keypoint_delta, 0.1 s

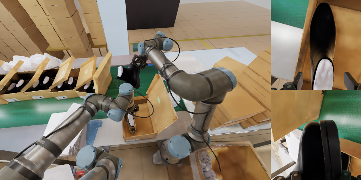R -19 557 655, -64 67 -38, 70 71 6, 53. L -59 729 332, 0 100 0, 93 0 36, 76. Camera 912, -2 79 62, 100 2 0

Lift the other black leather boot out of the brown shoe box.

R500500500527528502472472497 L500533500496499498504499503
